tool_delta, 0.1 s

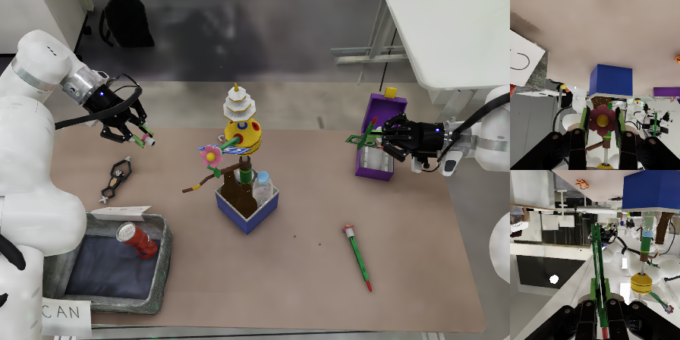R 295 748 551, -97 15 16, -14 12 -98, 9. L -290 790 572, 70 60 -40, 49 0 87, 33. Camera 952, 0 86 51, 100 0 0

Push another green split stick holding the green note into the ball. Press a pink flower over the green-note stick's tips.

R488507518500494496491 L473490502501495501467
